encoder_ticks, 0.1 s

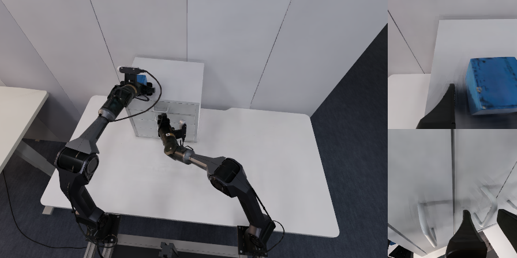R joints 54 127 -91 69 -31 40, 443 126 218, 86 41 -31, -34 1 -94, 42. L joints -14 102 -96 19 33 -24, 531 218 356, 82 -1 -57, -1 -100 0, 82. Camera -133 -50 1034, 56 2 -83, 7 -100 2
2662,3498,1013,2835,1695,2500,42,1885,3214,960,2266,2424,1780,82

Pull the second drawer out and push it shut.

2661,3505,1005,2850,1695,2490,0,1886,3235,974,2263,2439,1768,82
